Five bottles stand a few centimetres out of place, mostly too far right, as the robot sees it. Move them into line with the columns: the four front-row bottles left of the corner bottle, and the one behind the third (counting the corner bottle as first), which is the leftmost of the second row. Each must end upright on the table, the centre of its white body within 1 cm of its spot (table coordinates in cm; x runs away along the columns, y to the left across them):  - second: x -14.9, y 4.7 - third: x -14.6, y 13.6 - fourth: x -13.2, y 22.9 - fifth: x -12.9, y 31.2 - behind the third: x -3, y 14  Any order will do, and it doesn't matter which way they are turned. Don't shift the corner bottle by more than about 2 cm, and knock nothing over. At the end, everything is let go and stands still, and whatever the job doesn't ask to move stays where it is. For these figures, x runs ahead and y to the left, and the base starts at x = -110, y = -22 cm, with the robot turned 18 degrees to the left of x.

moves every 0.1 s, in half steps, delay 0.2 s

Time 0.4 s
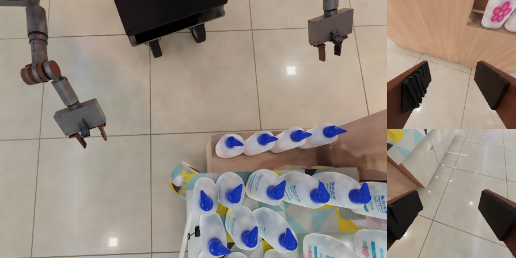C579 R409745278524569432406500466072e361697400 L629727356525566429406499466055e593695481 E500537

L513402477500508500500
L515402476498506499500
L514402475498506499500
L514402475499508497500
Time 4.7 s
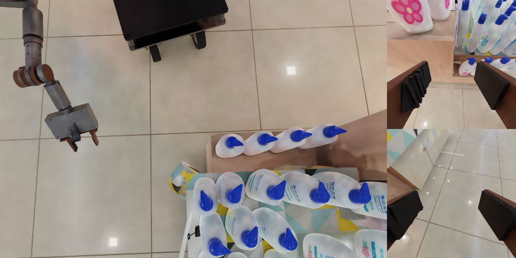C579 R399745274520569431404500472072e360697398 L632643316506564423400500493055e630660416 E500537

B519499480
B519499480
B519499480
B519499480
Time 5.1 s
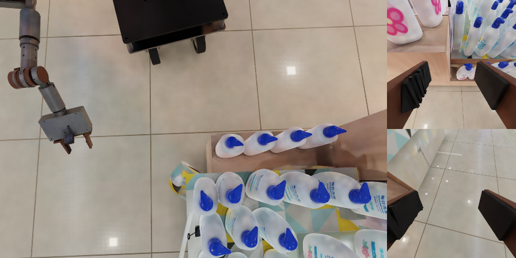C579 R394745272518569430403500476072e359697397 L628643306503564423400500496055e630660405 E500537

B519499480
B519499480
B520499480
B520499480
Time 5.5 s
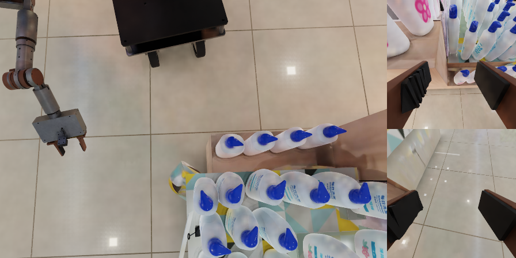C579 R388745270515569429402500479072e357697397 L623643295500564423400500500055e629660395 E500537

B520499480
B519499480
B519499480
B519499481
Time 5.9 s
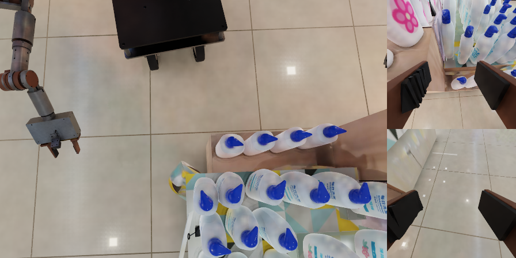C579 R383745268513569429402500482072e356697396 L619643286498564423400500503055e627660385 E500537

B519499480
B519499480
B519499480
B519499480
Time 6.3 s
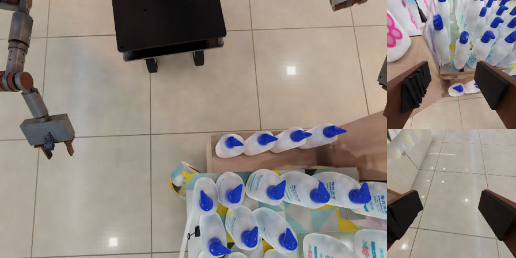C579 R377745266510569429401500486072e355697395 L614643276495564423400500507055e626660375 E500537

B520499480
B520499480
B520499480
B519499480
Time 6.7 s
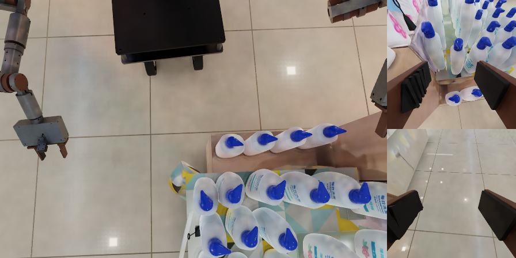C579 R370745265507569428401500490072e354697394 L607643265492564423401500511055e623660363 E500537

B519499480
B519499481
B519499481
B515500486
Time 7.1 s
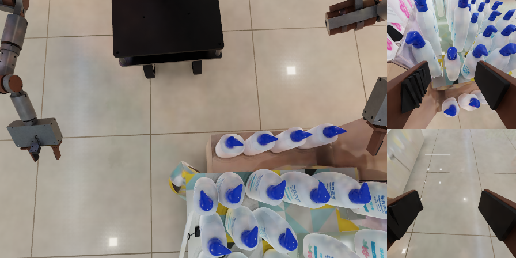C579 R364745263505569428400500494072e352697393 L601643255489564424401500514055e620660353 E500537

B510500491
B505500495
hold
hold
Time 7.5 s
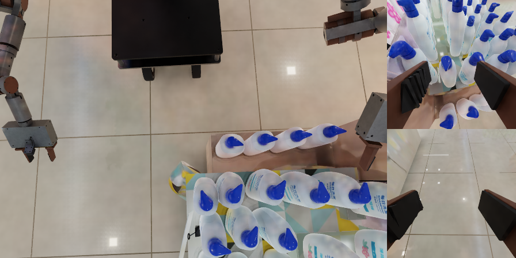C579 R361745262503569428400500496072e351697393 L597643249487564424401500516055e619660347 E500537

hold
hold
L502508492
L505516484
L507520482
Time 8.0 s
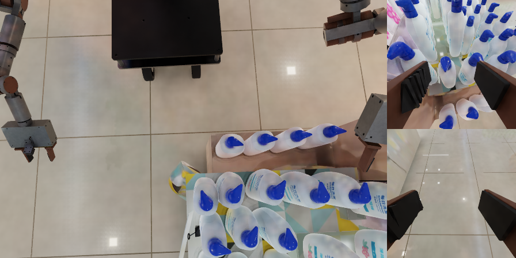C579 R360745263503569428400500496072e351697393 L597643248487564424401500517055e619660346 E500537

L507516486
L507516486
L505518482
L507520482
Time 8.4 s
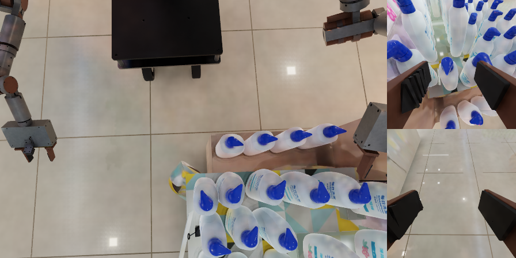C579 R360745263503569428400500496072e351697393 L598647244487564424401500517055e619661347 E500537

L507520482
L505518484
L503518486
L501522486
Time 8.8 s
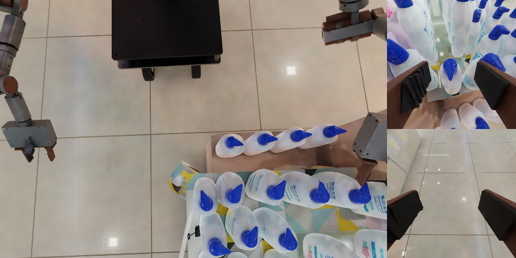C579 R360745263503569428400500496072e351697393 L599651241487564424401500517055e618662347 E500537

L499524486
L499524486
L499520486
L499520488
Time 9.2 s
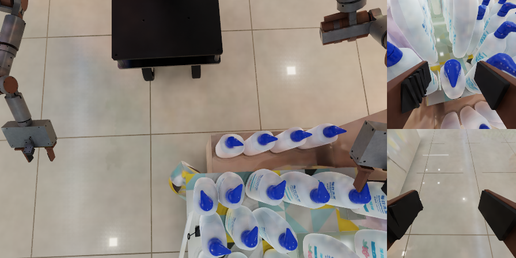C579 R360745263503569428400500496072e351697393 L600656237487564424401500517055e617663348 E500537

L499518490
L499518490
L499516490500500502500
L498514492
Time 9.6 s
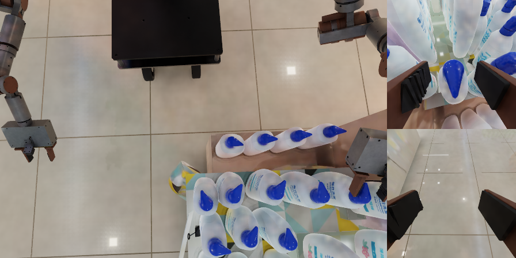C579 R360745263503569428400500496072e351697393 L599660235487564424401500517055e616664348 E500537

L498508496
L498508496
L498510494
L500510494
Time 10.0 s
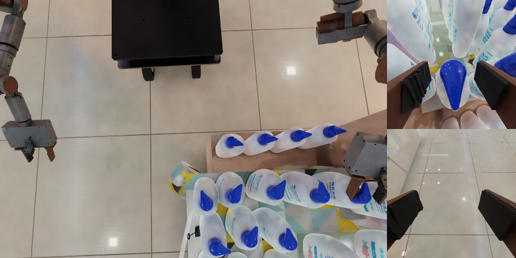C579 R360745263503569428400500496072e351697393 L599662233486563424401499517055e615665348 E500537

L498510494
L498506498
L500502500500500500470
L500500500500500500470
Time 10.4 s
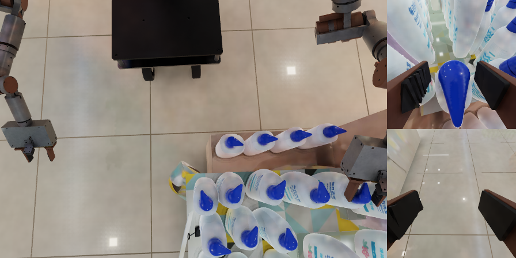C579 R360745263503569428400500496072e351697393 L599664232487564424401499517055e615665348 E500537

L500500500500500500489
L500500500500500500489
L500500500500500500489
L500488500
L500476500
L506480496
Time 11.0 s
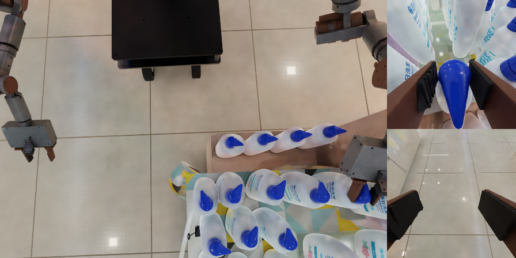C579 R360745263503569428400500496072e351697393 L599664232487564424401499516037e615665348 E500537

L514486495
L510492499
L502496498
hold
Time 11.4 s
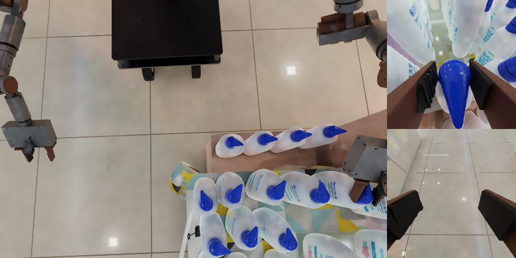C579 R360745263503569428400500496072e351697393 L600662232486565425402499518037e616663347 E500537

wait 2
L506498498
L510498499
L510498499
L510498499
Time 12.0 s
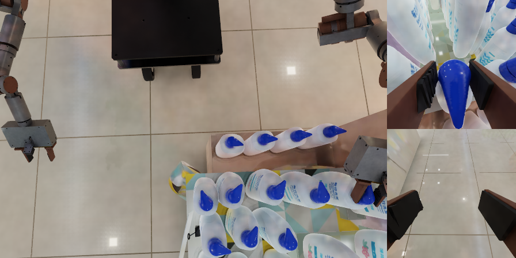C579 R360745263503569428400500496072e351697393 L600662232486565425402499517037e616663347 E500537

L508498498
L504502498
L502506500
L502506500
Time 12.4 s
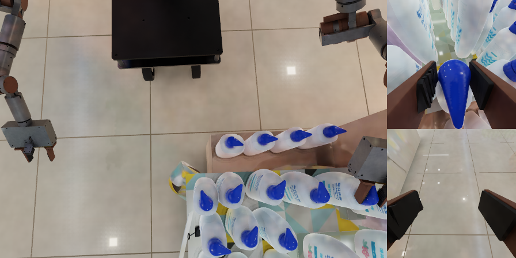C579 R360745263503569428400500496072e351697393 L602662231486565425402499517037e617663347 E500537

L500506500
L500504500
L500502500
L500504500
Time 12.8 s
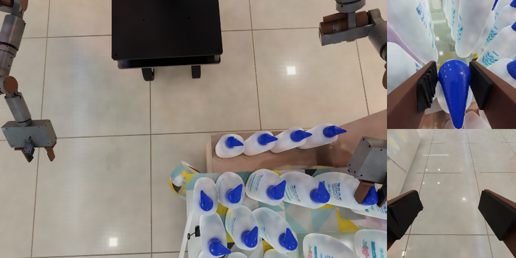C579 R360745263503569428400500496072e351697393 L602663231486565425401499517037e617663348 E500537

L500506500
L500504500
L500504500
L500506500
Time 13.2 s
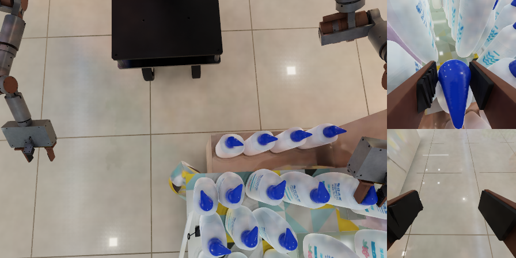C579 R360745263503569428400500496072e351697393 L603664231486564425401499517037e617664348 E500537

L500506500
L500506500
L500506500
L500504500
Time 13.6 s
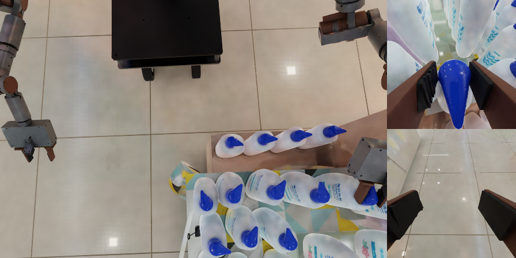C579 R360745263503569428400500496072e351697393 L603664231486564424401499517037e617664348 E500537

hold
hold
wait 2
L500500500500500500514
L500500500500500500513
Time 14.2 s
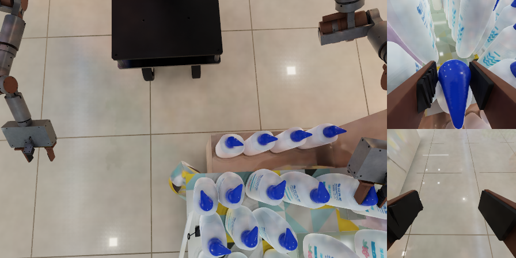C579 R360745263503569428400500496072e351697393 L603664231486564424401499517037e617664348 E500537

L500500500500500500505
hold
hold
hold
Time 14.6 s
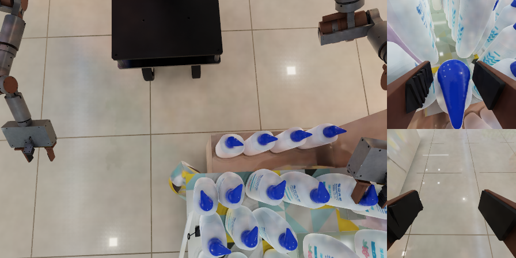C579 R360745263503569428400500496072e351697393 L603664231486564424401499517050e617663348 E500537

L502478504
L502456506
L496434508500500500505
L491422512500500500505
L483452509
L478486507
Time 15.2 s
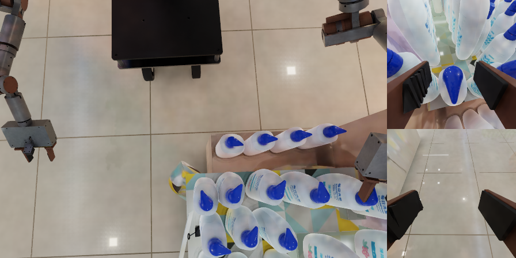C579 R360745263503569428400500496072e351697393 L603654233487564425401499517054e618660345 E500537

L474498507
L472498506
L474498507
L474498507
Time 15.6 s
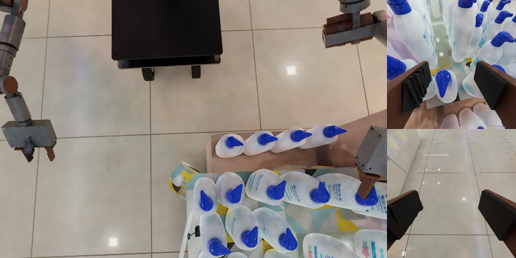C579 R360745263503569428400500496072e351697393 L597649235487564424401499517054e616659343 E500537

L472498506
L482498505
L484500505
L478502505
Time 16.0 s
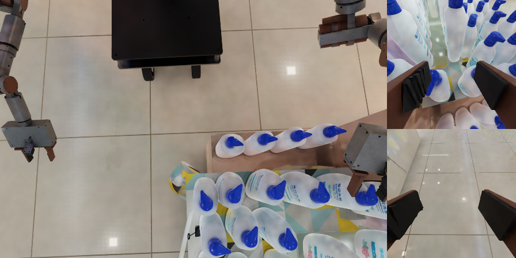C579 R360745263503569428400500496072e351697393 L592649236487564424401499517054e614660342 E500537

L476504507
L478504507
L480502505
L482502503
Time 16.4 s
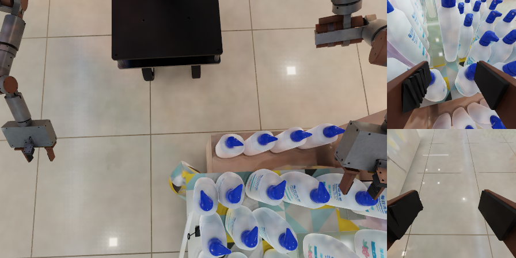C579 R360745263503569428400500496072e351697393 L587650237487564424401499517054e611661342 E500537

L484502503
L486502503
L488502503
L488502503
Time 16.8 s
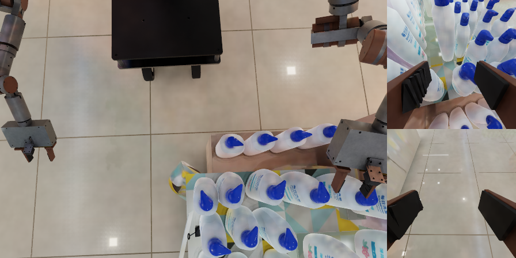C579 R360745263503569428400500496072e351697393 L584650238487564424401499517054e610662342 E500537

L488502503
L490502503
L492500502
L492500502
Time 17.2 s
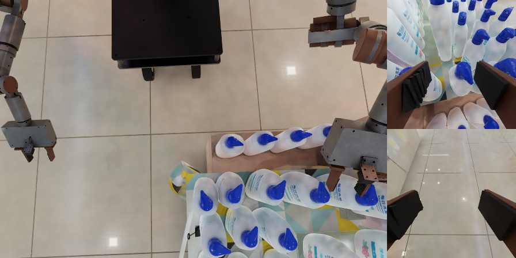C579 R360745263503569428400500496072e351697393 L582650239486564424401499517054e608662342 E500537

L492502502
L494502502
L496500502
L496500502
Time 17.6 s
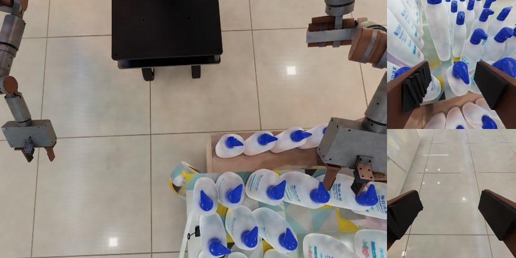C579 R360745263503569428400500496072e351697393 L580651239486564424401499517054e607663342 E500537

L496500502e486506499
L494500502e486506499
L494500500
L496502500
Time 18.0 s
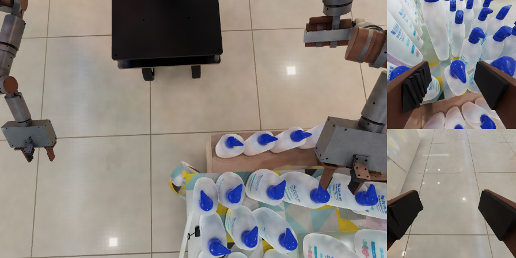C579 R360745263503569428400500496072e351697393 L579651239486564424401499517054e606664342 E500537

L496500502
L496500502
L494500502
L494502502
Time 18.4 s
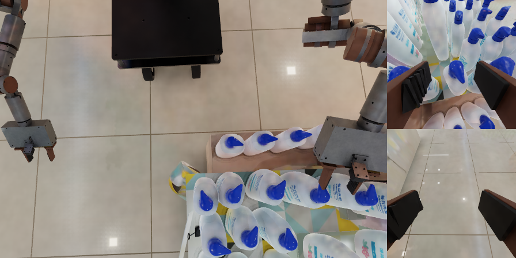C579 R360745263503569428400500496072e351697393 L578651240486564424401499517054e605664342 E500537

L496500500
hold
hold
hold
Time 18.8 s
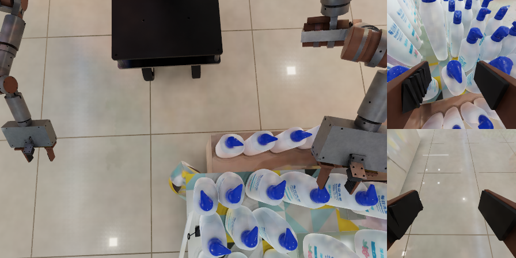C579 R360745263503569428400500496072e351697393 L577651240486564424401499517054e604664342 E500537

hold
L498512496
L497522490
L497524488
L497524488
L497522488
L497520488500500498500
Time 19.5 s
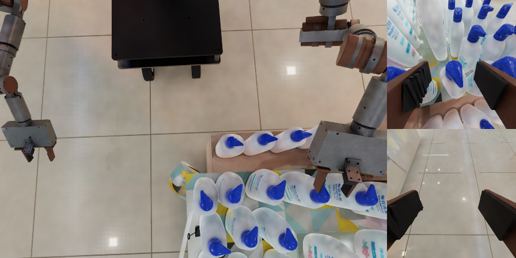C579 R360745263503569428400500496072e351697393 L576655237486564424401499517054e604666343 E500537

L497520490
L496518492
L498516492
L498510494
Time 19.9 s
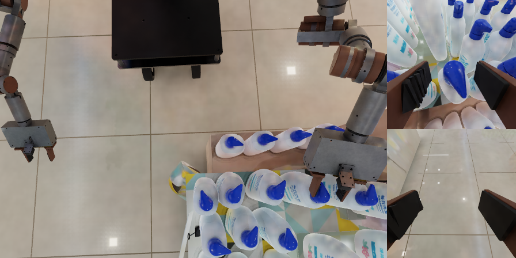C579 R360745263503569428400500496072e351697393 L576659235487564424401500517054e603667343 E500537

L498510496
L498512494
L498512494
L498510494
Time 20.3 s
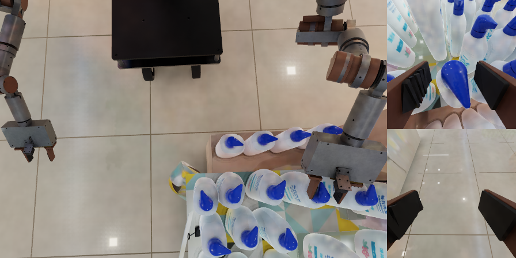C579 R360745263503569428400500496072e351697393 L575662233487564424401500517054e602667344 E500537

L498506496
L500502500500500498471
L500500500500500500471
L498500500500502500489
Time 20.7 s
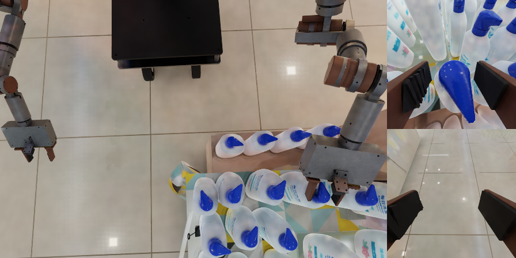C579 R360745263503569428400500496072e351697393 L575663232487564424401500516037e602668344 E500537

L500500500500502500489
L500500500498500500489
L500490500
L500480500
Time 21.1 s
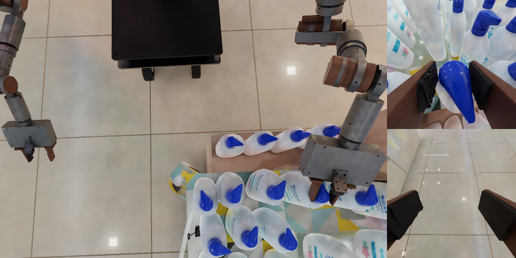C579 R360745263503569428400500496072e351697393 L575663233487563424402500517037e602667344 E500537

L506480498
L514484497
L510490499
L502496500
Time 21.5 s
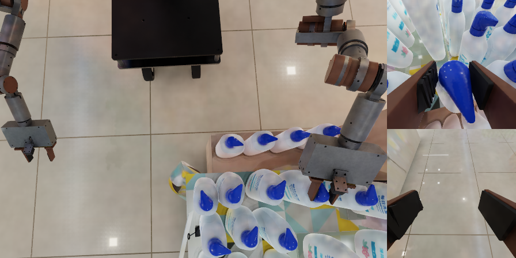C579 R360745263503569428400500496072e351697393 L575662233486565425402500518037e602667343 E500537

hold
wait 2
L508498496
L516500497
L518500497
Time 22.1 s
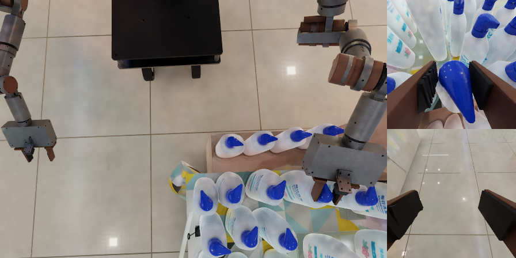C579 R360745263503569428400500496072e351697393 L576662233486564425402500518037e603666343 E500537

L512498497
L510498499
L512500499
L512500499
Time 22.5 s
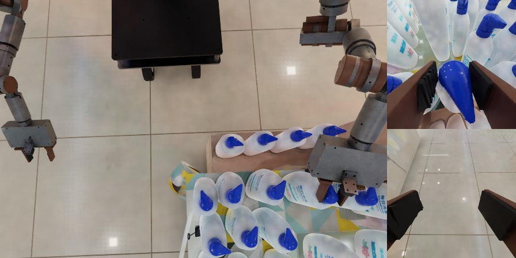C579 R360745263503569428400500496072e351697393 L579661232486564425402500518037e605666343 E500537

L510498499
L510498499
L506500498
L504502498
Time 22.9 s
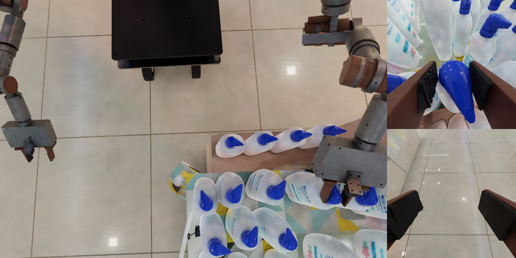C579 R360745263503569428400500496072e351697393 L582661232486564425402500517037e606666343 E500537

L504506498
L502506500
L502504500
L502504500
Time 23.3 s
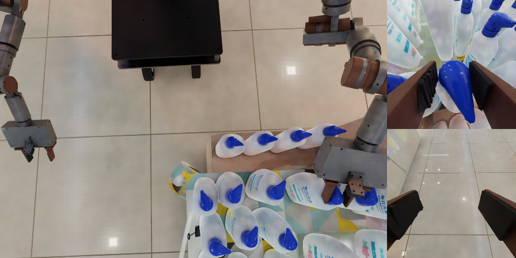C579 R360745263503569428400500496072e351697393 L582662232486565425402500518037e606666344 E500537

L500504500
L500504500
L500504500
L500504500
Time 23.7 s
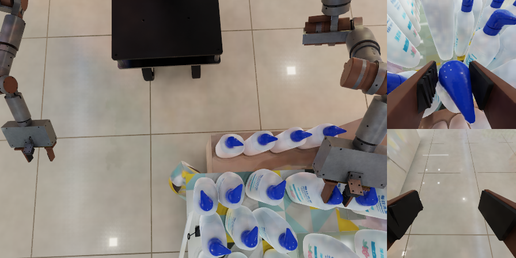C579 R360745263503569428400500496072e351697393 L582663232487564425402500518037e607666344 E500537

L500504500
L500506500
L500506500
L502506500
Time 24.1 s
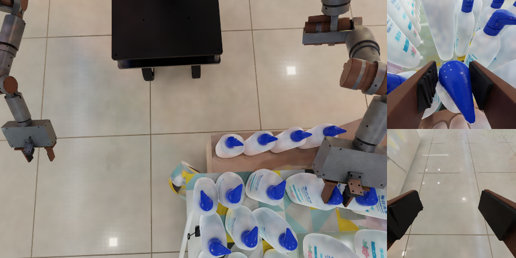C579 R360745263503569428400500496072e351697393 L583663231487564424402500518037e607666345 E500537

L502506500
L500504500
hold
hold
